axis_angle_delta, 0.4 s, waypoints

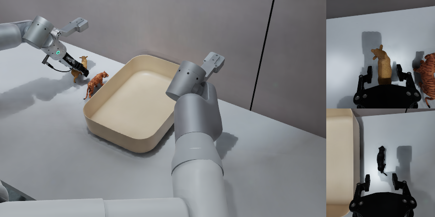R 590 -239 139, 50 12 -86, 5 -99 -11, 49. L 668 253 37, 50 -2 -86, -3 -100 0, 53. Camera -129 -573 931, 61 37 -70, 52 -86 0

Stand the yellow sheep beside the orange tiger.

right position: 0.0 0.0 0.0; gripper: 5.0
left position: -1.6 0.0 5.3; rotation: 0.18 -0.47 -0.86 0.2; gripper: 5.3
